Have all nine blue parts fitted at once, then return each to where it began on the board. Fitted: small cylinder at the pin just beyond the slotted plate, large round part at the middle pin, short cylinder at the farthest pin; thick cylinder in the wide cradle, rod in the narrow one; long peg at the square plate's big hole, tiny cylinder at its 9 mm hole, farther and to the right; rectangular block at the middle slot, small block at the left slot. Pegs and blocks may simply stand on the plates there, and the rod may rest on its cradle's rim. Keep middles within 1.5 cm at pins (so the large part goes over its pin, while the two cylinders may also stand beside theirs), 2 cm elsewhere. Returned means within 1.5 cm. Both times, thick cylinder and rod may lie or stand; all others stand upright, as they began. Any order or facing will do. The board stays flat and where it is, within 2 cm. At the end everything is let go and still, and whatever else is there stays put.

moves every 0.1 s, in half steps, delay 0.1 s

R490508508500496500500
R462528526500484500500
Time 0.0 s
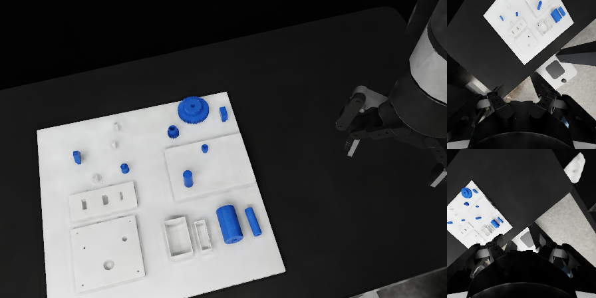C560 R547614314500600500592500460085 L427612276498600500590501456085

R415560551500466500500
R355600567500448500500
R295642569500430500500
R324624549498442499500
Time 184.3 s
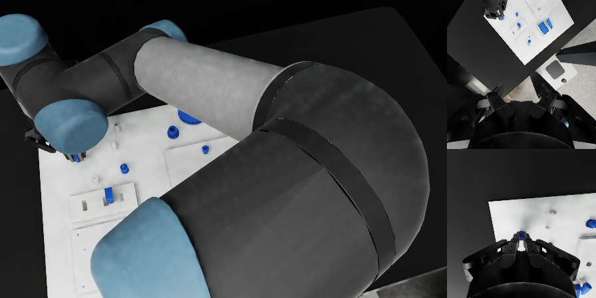C560 R432683355499600500598501518009 L427612276498600500590501456085

R499514497
R499510497501500498519
R499510497501500498519
R501508498501500498519
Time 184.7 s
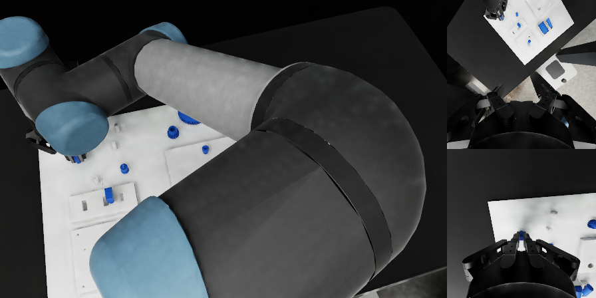C560 R432684355499600500598500518009 L427612276498600500590501456085

R501506498498500499519
R501504498498500499516
hold
hold
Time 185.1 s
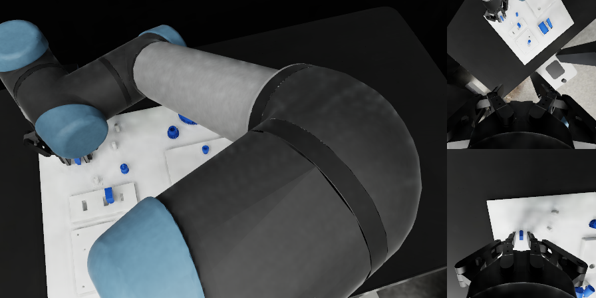C560 R432685355500600500598500518028 L427612276498600500590501456085

hold
R499496502
R499496502
R499496502
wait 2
R501486503
R501474503
R501464503
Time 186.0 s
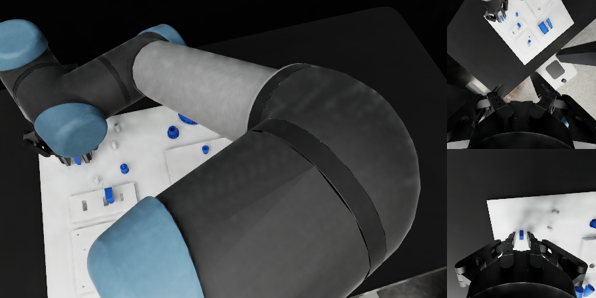C560 R432684355500600499598500518028 L427612276498600500590501456085

R501454503
R501448503
R501456503
R501466503
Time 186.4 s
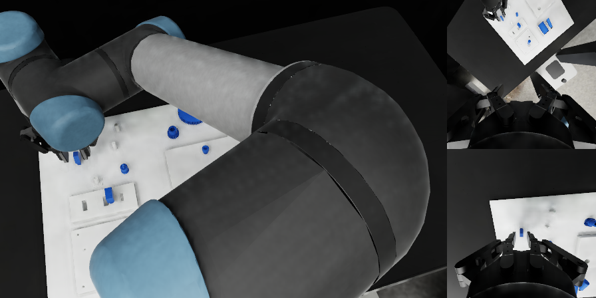C560 R432681355501600499598500518028 L427612276498600500590501456085

R501476503
R501484503
R501488503
R501494503
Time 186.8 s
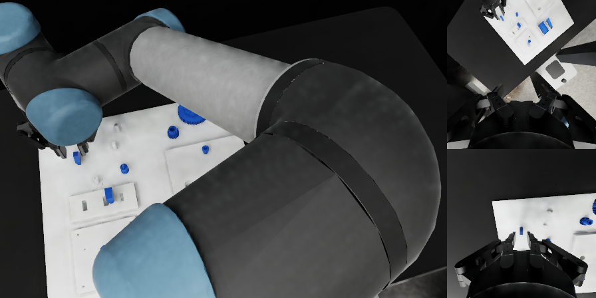C560 R432677355500600499598500518028 L427612276498600500590501456085

hold
hold
hold
R500504500
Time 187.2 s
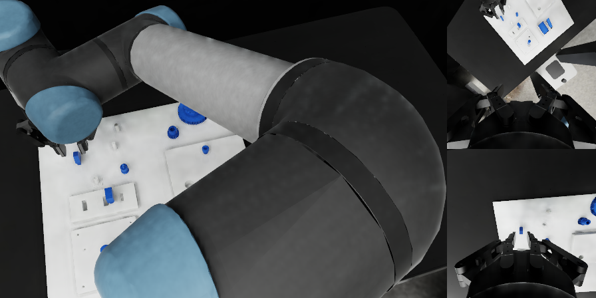C560 R432676355500600500598500518028 L427612276498600500590501456085

R498504499
R498504499
R501504498
R501504498
R501504498
R510500487
R536490459500496500500
R569480422500492500500
R599468389500488500500
R614466372500486500500
R604472385502488501500
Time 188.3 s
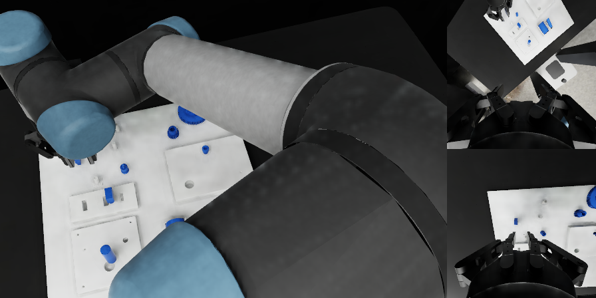C560 R439675348500600499598500521028 L427612276498600500590501456085

R576480416502492501500
R548486447
R526490472
R512494488
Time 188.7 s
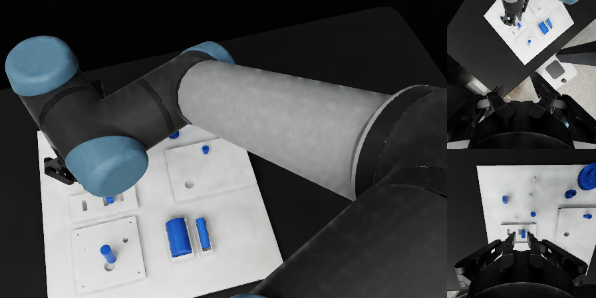C560 R449673336500600500597500525028 L427612276498600500590501456085

R507494494
R503496499
R502496501
R502496501
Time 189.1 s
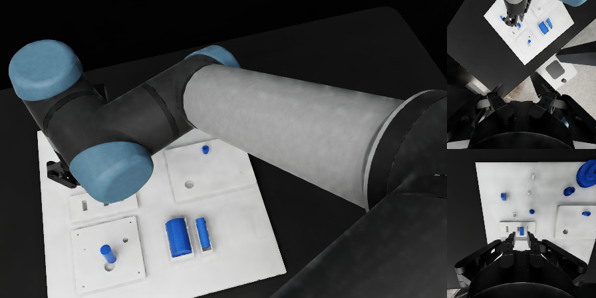C560 R450672335500600500597500525028 L427612276498600500590501456085

hold
hold
hold
hold
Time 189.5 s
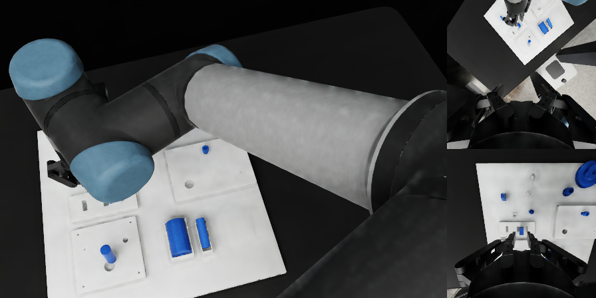C560 R450672335500600500597500525028 L427612276498600500590501456085

hold
R500520500
R500556500
R500574500
R501568498
R501552498
R501534498
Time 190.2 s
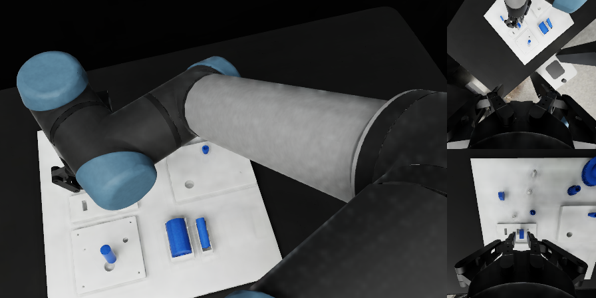C560 R450678335500600501597500525028 L427612276498600500590501456085

R501520498
R501514498
R501510498
R501506498
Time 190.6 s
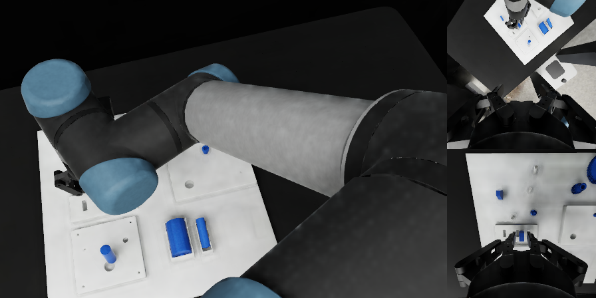C560 R450681335500600500597500525028 L427612276498600500590501456085

hold
hold
hold
hold
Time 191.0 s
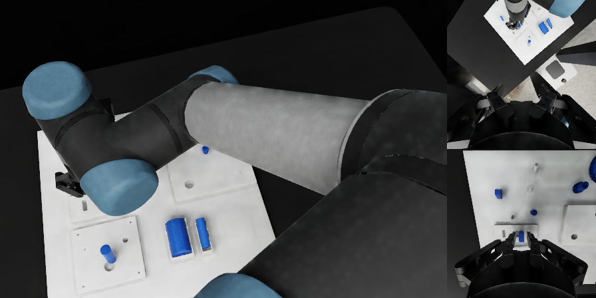C560 R450681335500600500597500525028 L427612276498600500590501456085

hold
R500498500500500500472
R500498500500500500472
R500498500500500500472
hold
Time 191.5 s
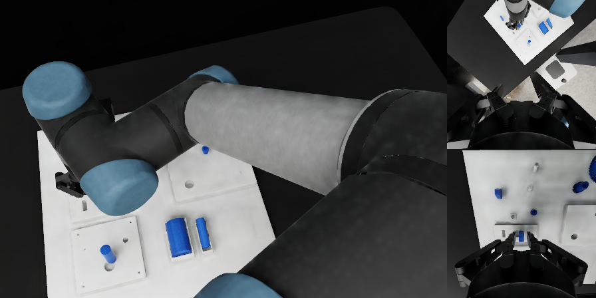C560 R450681335500600500597500525024 L427612276498600500590501456085

R500498500500500500480
R499498502500500500489
R499498502500500500489
R499498502500500500489
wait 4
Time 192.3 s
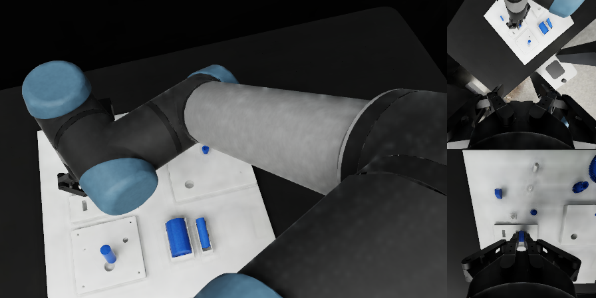C560 R450681335500600500597500525011 L427612276498600500590501456085

R500486500
R500476500
R500464500
R500466500
R500474500
R500484500
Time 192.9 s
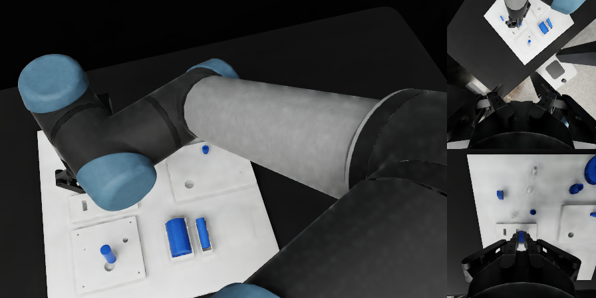C560 R450678335500600500597500525011 L427612276498600500590501456085

R500490500
R500494500
hold
hold
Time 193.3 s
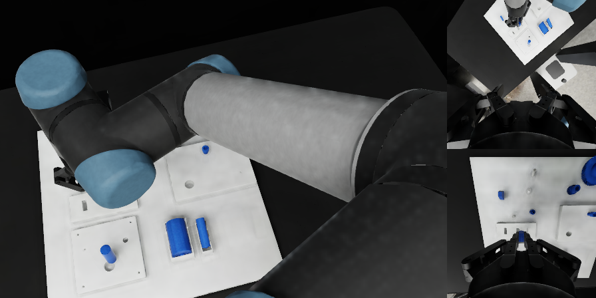C560 R450677335500600500597500525011 L427612276498600500590501456085

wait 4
R518502524
R565502583
R637502657
R712504723
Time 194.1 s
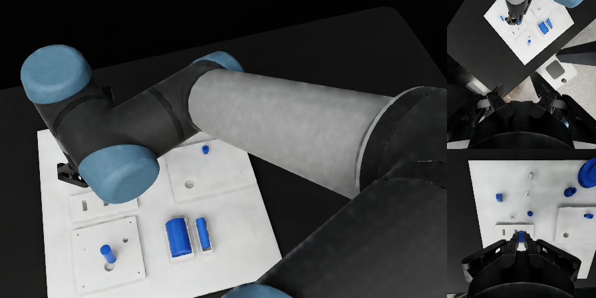C560 R453676339500600500597500525011 L427612276498600500590501456085

R690506691
R646506637
R675508642
R696508643498502499490
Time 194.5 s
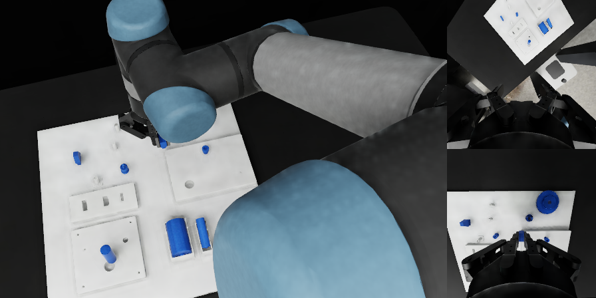C560 R474676361500600501597500525011 L427612276498600500590501456085

R667510616
R651510598
R600510561
R563510535
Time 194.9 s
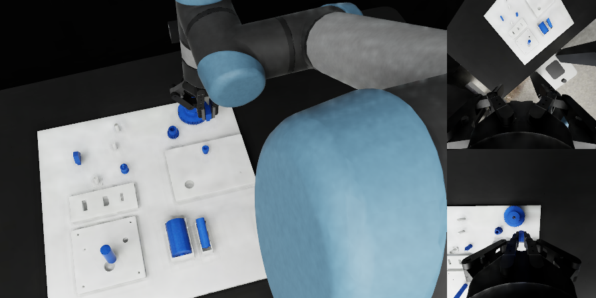C560 R494676376500600500597500524011 L427612276498600500590501456085

R534508518
R516508508
R507508503
R504508500
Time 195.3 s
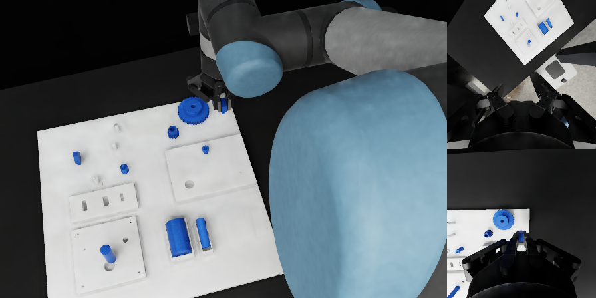C560 R499676379500600500597500524011 L427612276498600500590501456085

R503508499
R501506498
R500504500
hold
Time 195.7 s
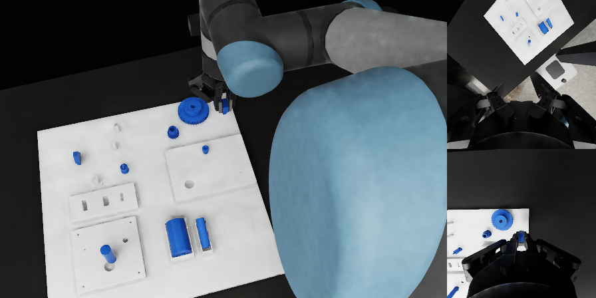C560 R500676379500600500597500524011 L427612276498600500590501456085

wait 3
R500512500
R499538502
R499552502
R500546500
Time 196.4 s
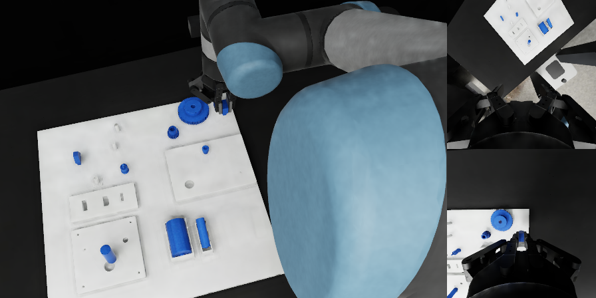C560 R500678380500600500597500524011 L427612276498600500590501456085

R501534498
R501520498
R501512498
R501506498
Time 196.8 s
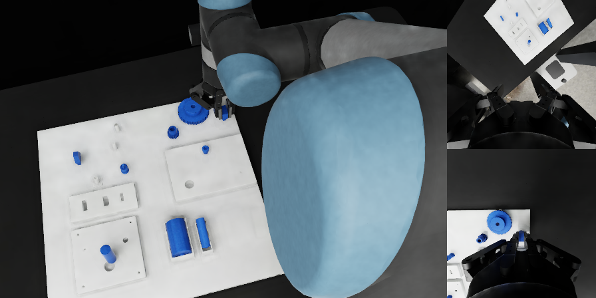C560 R500683380500600500597500524011 L427612276498600500590501456085

R501504498
hold
hold
R500502500500500500514
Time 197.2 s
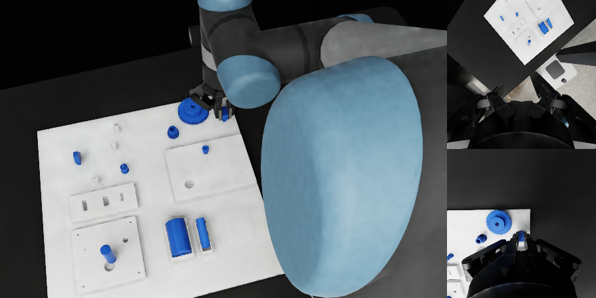C560 R500683380500600500597500524011 L427612276498600500590501456085

R500500500500500500513
R500500500500500500513
R500500500500500500513
R500500500500500500511
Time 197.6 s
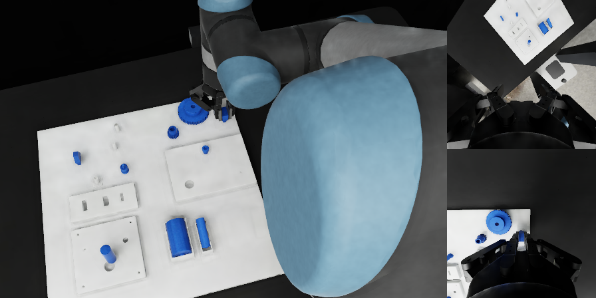C560 R500683380500600500597500524019 L427612276498600500590501456085

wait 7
R500488500
R500476500
R500464500
R499452502
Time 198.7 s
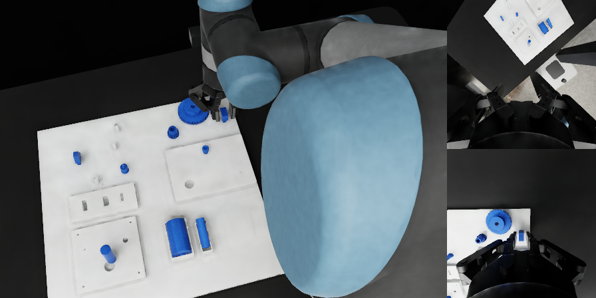C560 R500683379500600499597500524024 L427612276498600500590501456085

R499446502
R498448504
R498458504
R498468504
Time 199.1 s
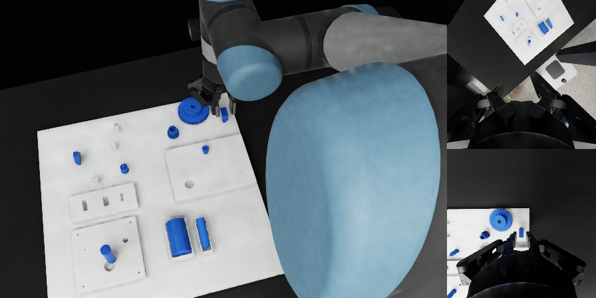C560 R500678379500600499597500524024 L427612276498600500590501456085

R498476504
R499482502
R499486502
R499492502
